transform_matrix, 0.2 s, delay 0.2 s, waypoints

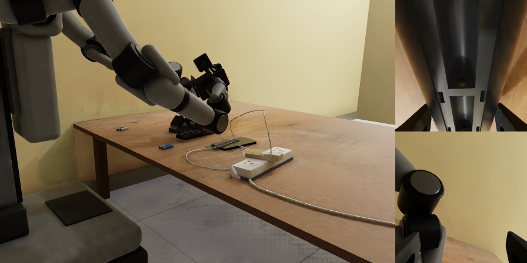R 461 -173 253, 25 91 34, 76 -40 51, 64. L 555 -55 19, 35 3 -94, -7 100 0, 46. Camera -258 -1025 341, 62 75 -25, 77 -64 0
right matrix: -0.594 0.765 0.249 0.461 -0.131 -0.398 0.908 -0.173 0.794 0.507 0.337 0.253; gripper: 0.064
left matrix: -0.935 -0.069 0.348 0.555 -0.064 0.998 0.026 -0.055 -0.349 0.003 -0.937 0.019; gripper: 0.046

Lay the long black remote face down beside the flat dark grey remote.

right matrix: -0.595 0.764 0.249 0.461 -0.134 -0.400 0.907 -0.172 0.792 0.506 0.341 0.252
left matrix: -0.933 -0.084 0.349 0.555 -0.081 0.996 0.023 -0.056 -0.350 -0.007 -0.937 0.015; gripper: 0.063
